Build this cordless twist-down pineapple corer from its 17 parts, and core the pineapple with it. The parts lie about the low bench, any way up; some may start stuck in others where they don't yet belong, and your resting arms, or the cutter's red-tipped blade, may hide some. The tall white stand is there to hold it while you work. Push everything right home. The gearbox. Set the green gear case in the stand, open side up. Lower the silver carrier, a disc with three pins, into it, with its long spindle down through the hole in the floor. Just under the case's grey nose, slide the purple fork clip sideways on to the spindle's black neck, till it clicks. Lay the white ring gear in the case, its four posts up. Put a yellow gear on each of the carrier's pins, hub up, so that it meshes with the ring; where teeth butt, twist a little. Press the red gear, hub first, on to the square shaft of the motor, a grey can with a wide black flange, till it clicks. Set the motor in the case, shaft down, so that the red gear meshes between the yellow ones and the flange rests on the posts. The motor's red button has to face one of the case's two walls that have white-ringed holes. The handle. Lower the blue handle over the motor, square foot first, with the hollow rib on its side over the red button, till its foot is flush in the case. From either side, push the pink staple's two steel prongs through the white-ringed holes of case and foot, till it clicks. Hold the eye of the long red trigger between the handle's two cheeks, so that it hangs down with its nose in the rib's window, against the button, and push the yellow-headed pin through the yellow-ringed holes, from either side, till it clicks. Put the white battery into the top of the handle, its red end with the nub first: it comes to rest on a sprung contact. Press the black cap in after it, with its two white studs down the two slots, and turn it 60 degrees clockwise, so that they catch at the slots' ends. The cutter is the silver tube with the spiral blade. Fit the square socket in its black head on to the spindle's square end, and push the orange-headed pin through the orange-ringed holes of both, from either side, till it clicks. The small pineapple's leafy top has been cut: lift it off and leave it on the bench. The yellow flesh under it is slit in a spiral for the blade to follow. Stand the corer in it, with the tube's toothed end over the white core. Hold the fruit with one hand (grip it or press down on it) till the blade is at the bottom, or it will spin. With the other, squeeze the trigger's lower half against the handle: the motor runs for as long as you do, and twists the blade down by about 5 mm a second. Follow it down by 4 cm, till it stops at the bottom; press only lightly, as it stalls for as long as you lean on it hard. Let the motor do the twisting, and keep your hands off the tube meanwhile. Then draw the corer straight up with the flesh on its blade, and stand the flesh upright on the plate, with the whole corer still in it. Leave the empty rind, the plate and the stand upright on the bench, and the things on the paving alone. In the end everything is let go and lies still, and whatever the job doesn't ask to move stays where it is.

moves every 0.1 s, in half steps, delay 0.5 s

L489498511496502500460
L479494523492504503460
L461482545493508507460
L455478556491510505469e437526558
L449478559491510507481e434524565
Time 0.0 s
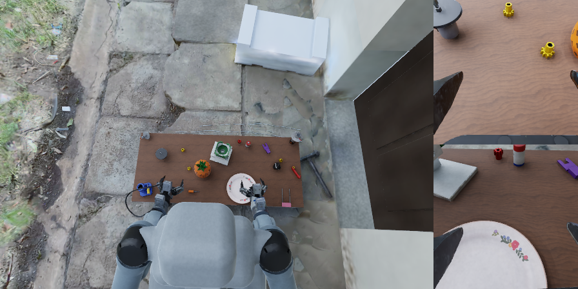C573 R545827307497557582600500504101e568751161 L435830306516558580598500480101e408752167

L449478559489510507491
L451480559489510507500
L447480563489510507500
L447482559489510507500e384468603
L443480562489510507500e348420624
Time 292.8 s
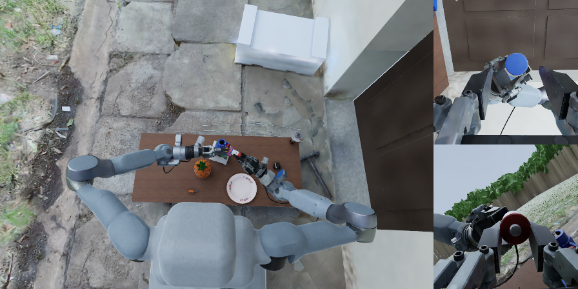C573 R519769327423480560541556572025e627721245 L512775324600501505501400498047e373718288

L514496498500500498467
L508498499500500500476
L504500498500500500490
L504500498500500500490
L502500498500502500490
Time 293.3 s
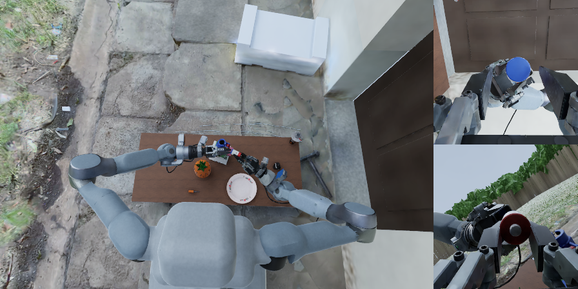C573 R519769327423480560541556572025e627721245 L515775324600502506502400497039e374718290

hold
L502500498
L503500496
L503500496
L502500498
hold
L502500498
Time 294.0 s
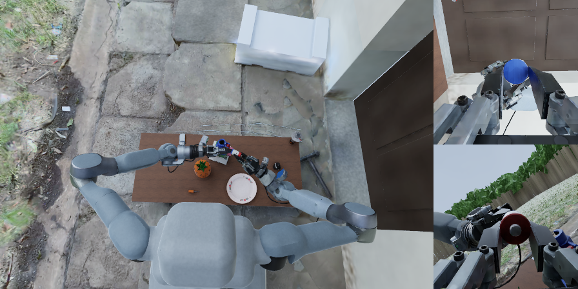C573 R519769327423480560541556572025e627721245 L516775324600501505501400497025e375718290

L502500498
L502500498
L502500498
hold
R498498500500500500517
R498498500500500500517
R500500500500500500513
R507504505
R507504505
R509504505
R509504505
R511504505
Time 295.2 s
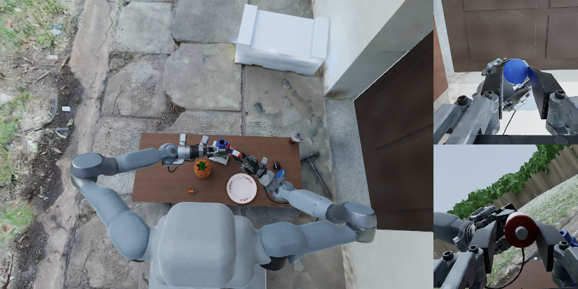C573 R518769326422479559540556572040e626721245 L517775324600501505501400497025e375719290

R512506502
R527510493
R541514487
R542516485
R535514492e506496471
R532512494
R526512495
R524512497
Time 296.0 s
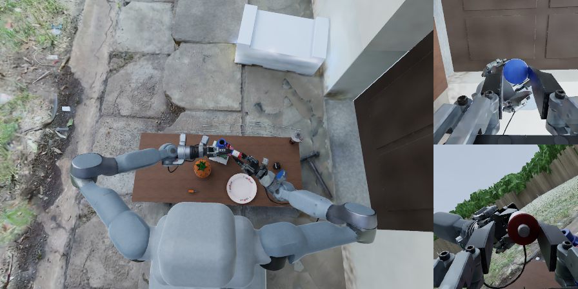C573 R521769324422479559539556573041e627721243 L517774324600501505501400497025e375719290

R524510499
R524510499
R524510497e503498477
R522508497e503500477
R516508500
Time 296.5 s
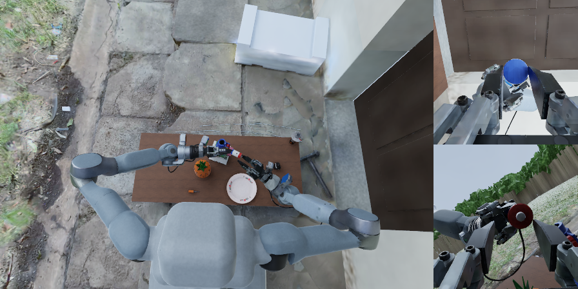C573 R525770320422479559539556573041e628720239 L516775324600501505501400497025e375719290

R512508502
R511508505
R511506505
R509506505
R509506505
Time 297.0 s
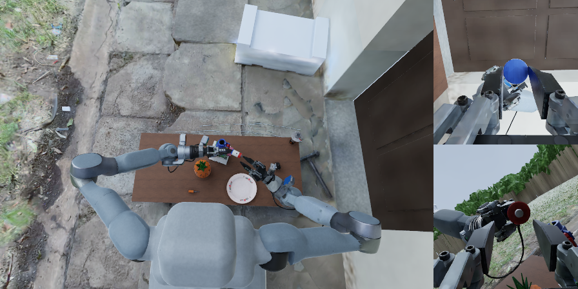C573 R528771319422479559540556573041e628720237 L516775324600501505501400497025e375719290

R509506505
R509506505
R509506505
R508504503
R506502501
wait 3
L497494504510502513490
L493490511519504526490
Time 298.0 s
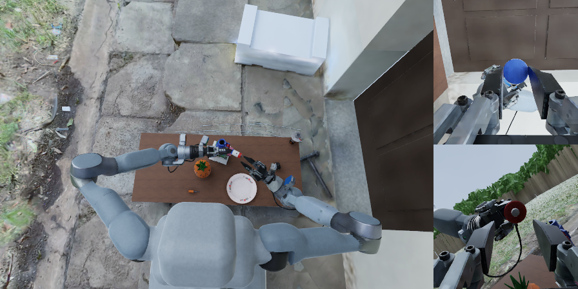C573 R529772320422479560541556572041e628720236 L516775324600501505501400497025e375717290

L494478515526508529490
L493480511524510529490
L491480511524508529490
L491482511524508531490
L493482509524508529490
L493480511526510529490e500460502
L493482509524510531490
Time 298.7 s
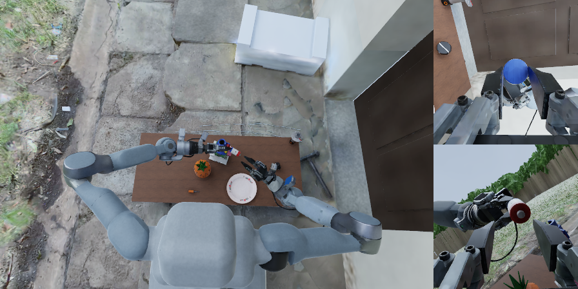C573 R529772320422480560541556572041e628720236 L514774328598521503521404482025e373710290

L496480513524508529490
L497484510526510529490
L495494511526510531490
L495500511524508531490
L493506511524508531490
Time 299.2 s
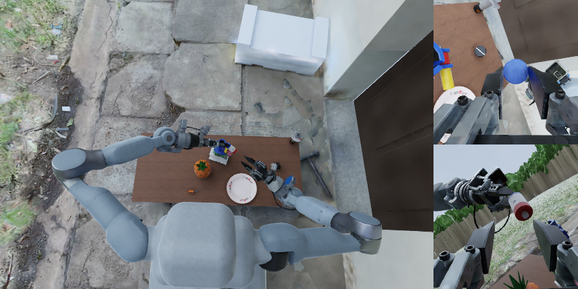C573 R529772320423480560541556572041e628720236 L509771333588547504545420461025e373698290

L491512509524510531490
L491516509524510531490e537446520
L491516509524508531490e543442521
L489514511524508531490
L489514511522508530490
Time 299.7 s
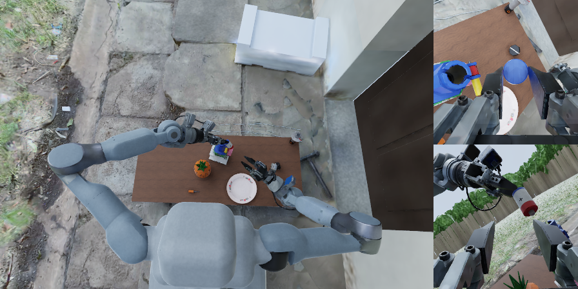C573 R529772320423480560541556572041e628720236 L506769338573568512561445443025e378688294

L491512509517508526490
L493512505515506520490e542456511
L493510507515506520490e543452509
L489512507515506522490
L489510509515504520490
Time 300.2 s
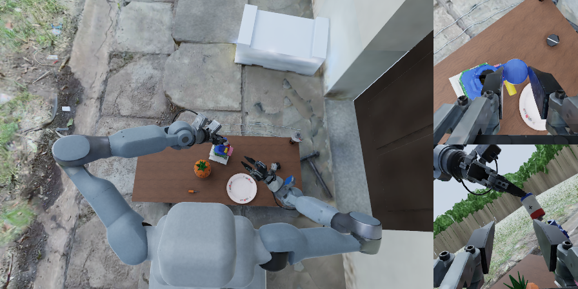C573 R529772320423480560541556572041e628720236 L503771343554581523567476430025e387677299

L492508503510504513490
L498504498505502505490e520476499
Le514478498
L496502499
hold
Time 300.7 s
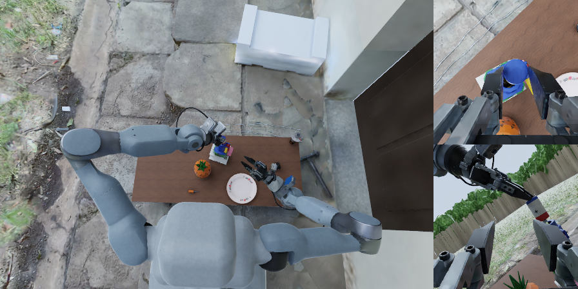C573 R529772320423480560541556572041e628720236 L501773346541586531567495426025e396669301

hold
hold
hold
hold
hold
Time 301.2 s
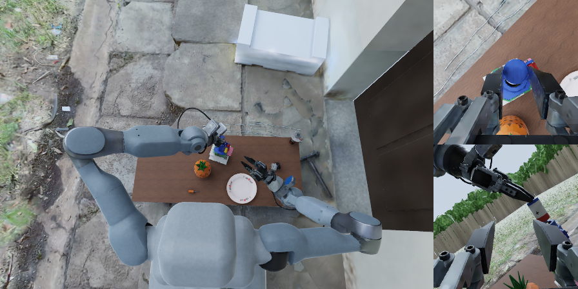C573 R529772320423480560541556572041e628720236 L501773346538586534567500425025e400666302

hold
L500504500500498500490
L500508498500494500490
L498510496500494500490
L499514494500494502490e515492504
L498512496e514490502
L498508498
L498506502
L500506502
L498508500
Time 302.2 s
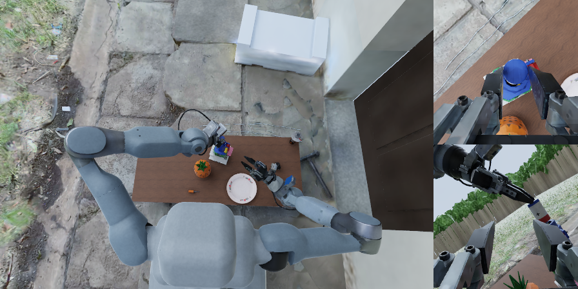C573 R529772320423480560541556572041e628720236 L500775346537586536570500428025e400665302

L498510500
L498510500
L498510498
hold
hold
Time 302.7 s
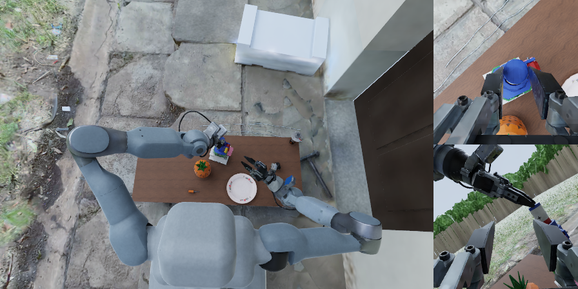C573 R529772320423480560541556572041e628720236 L500775345536586536570501428025e402665303

hold
L500514502
L500524502
L498520500
L498516500
L500516500
L500520498
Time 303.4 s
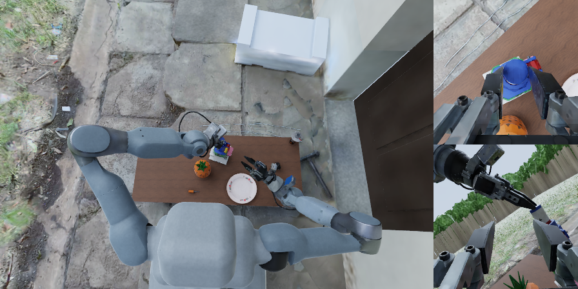C573 R529772320423480560541556572041e628720236 L500777345536586536570501428025e403666303

L498512500
L498512500
L500514500
L500516500
L500516500
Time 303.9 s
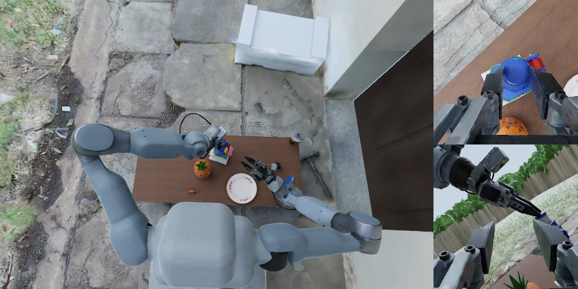C573 R529772320423480560541556572041e628720236 L500782345536586536570501428025e403668305

L500510500e494514503
L498504500e494510501
hold
hold
hold
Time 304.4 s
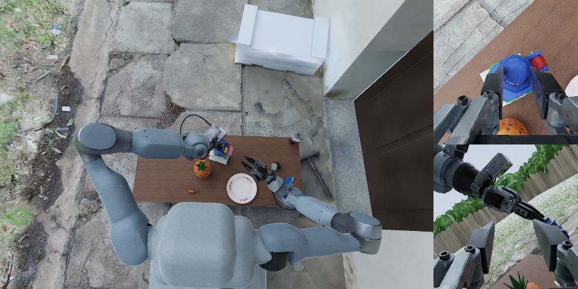C573 R529772320423480560541556572041e628720236 L500785345536586536570501428025e404670306

L500498500500500498518
L500498500500500498518
L502500500500500500514
L502502498500500500505
hold
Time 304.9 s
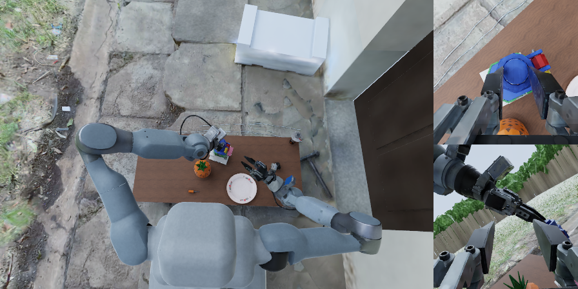C573 R529772320423480560541556572041e628720236 L500786345536586536570501428025e404671306

hold
hold
hold
hold
hold
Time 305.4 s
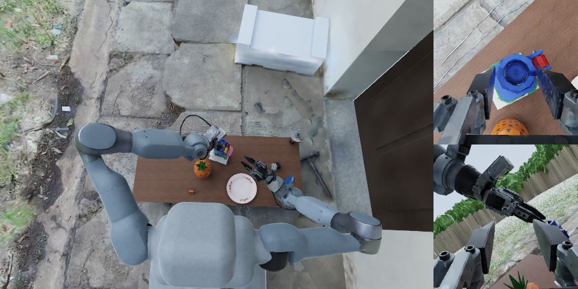C573 R529772320423480560541556572041e628720236 L500786346536586536570501428042e402670305

L490472487
L479444476
L482440482
L488458487
L493480493
L500492498
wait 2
R504506501497498494528
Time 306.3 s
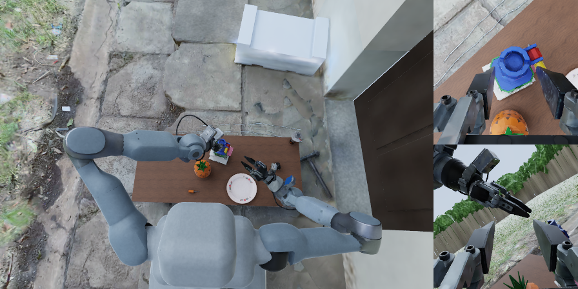C573 R529772320423480560541556572041e628720236 L497778342536586536570500429042e398667302

R510512503497498488528
R521518505493496479520
R525526505488492471506
R531528508490492467500
R532526510490492467500
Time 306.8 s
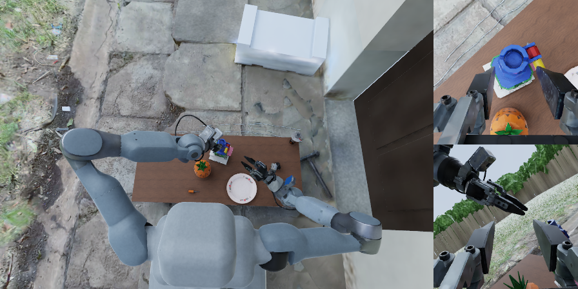C573 R529772320422481560541556572045e628719236 L496776341536586536570500429042e397666301

R530526510490492467500
R532526510490490465500
R530524510490490467500
R532524512490492467500
R530526510490492467500
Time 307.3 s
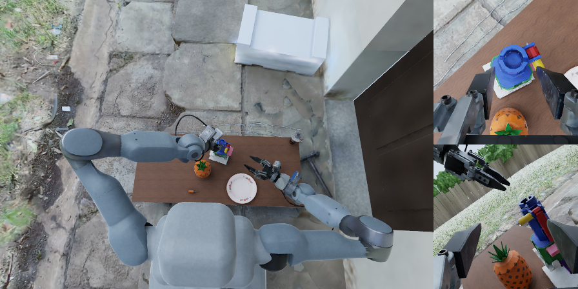C573 R536781320417508555551552569069e630709231 L496776341536586536570501429042e397666301

R532524512490492467500
R530524512490490467500
R530524512490490467500
R530524514490492467500
R526524513490492467500
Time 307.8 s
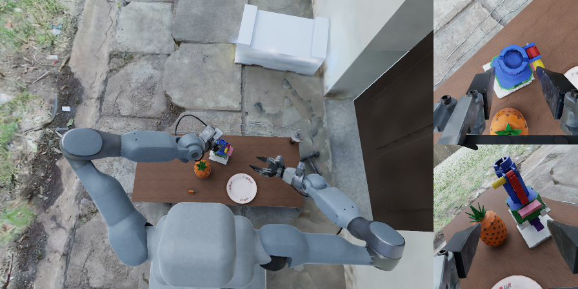C573 R544791322421540545560543568069e630703227 L496776341536586536570501429042e397666301

R524524513490490469500
R524524513490490469500
R528526513488490467500
R528526513488490467500
R526526515490490469500
